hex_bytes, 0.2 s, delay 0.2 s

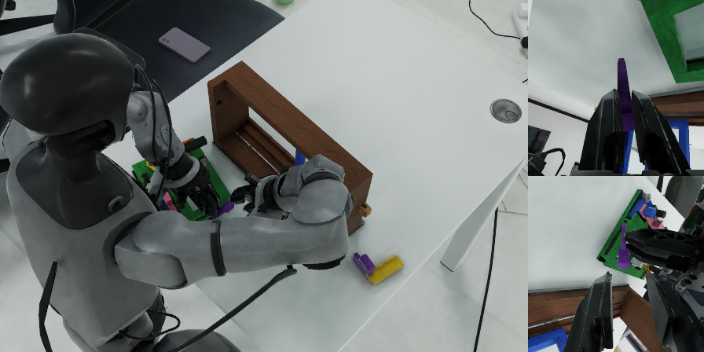R -39 942 562, -56 77 32, -75 -63 21, 28. L -85 984 575, 50 83 -25, 8 24 97, 10. Camera 1054, 0 84 55, 100 0 0

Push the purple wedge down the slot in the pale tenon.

8037FE85F7F8805805A4A800800800800800800FFF
